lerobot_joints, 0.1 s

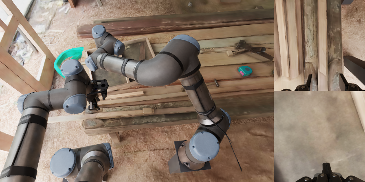R joints -44 -131 -73 -63 88 58, 629 131 68, 7 1 -100, -21 -98 -3, 2. L joints -85 -59 -133 -79 85 96, 272 169 184, -1 -9 -100, -100 3 0, 48. Camera -138 -11 967, 51 -3 -86, -11 -99 -2
{"right_j1.pos": -44.2, "right_j2.pos": -130.6, "right_j3.pos": -73.2, "right_j4.pos": -63.0, "right_j5.pos": 87.7, "right_j6.pos": 57.7, "right_grip.pos": 3, "left_j1.pos": -85.4, "left_j2.pos": -58.5, "left_j3.pos": -132.5, "left_j4.pos": -79.5, "left_j5.pos": 85.1, "left_j6.pos": 95.7, "left_grip.pos": 55}

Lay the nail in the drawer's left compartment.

{"right_j1.pos": -44.0, "right_j2.pos": -133.1, "right_j3.pos": -73.9, "right_j4.pos": -59.3, "right_j5.pos": 87.7, "right_j6.pos": 57.3, "right_grip.pos": 0, "left_j1.pos": -85.4, "left_j2.pos": -58.5, "left_j3.pos": -132.5, "left_j4.pos": -79.5, "left_j5.pos": 85.1, "left_j6.pos": 95.7, "left_grip.pos": 55}
